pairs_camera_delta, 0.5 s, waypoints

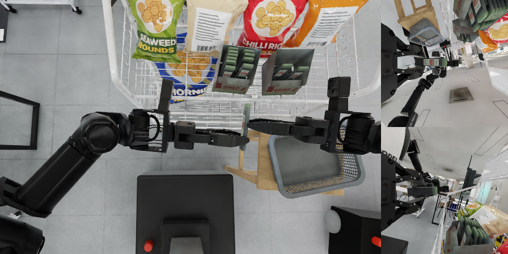R 142 -6 517, -99 -9 5, 6 -13 99, 43. L 128 28 524, 100 7 1, 0 17 -99, 29. Camera 697, 3 -11 -99

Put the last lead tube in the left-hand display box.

R: position x=+6 y=-21 z=-8 rotation rx=-13.0 ry=+25.5 rz=+3.4 | L: position x=-15 y=-28 z=+32 rotation rx=+22.8 ry=-24.9 rz=-3.1 grip=-11
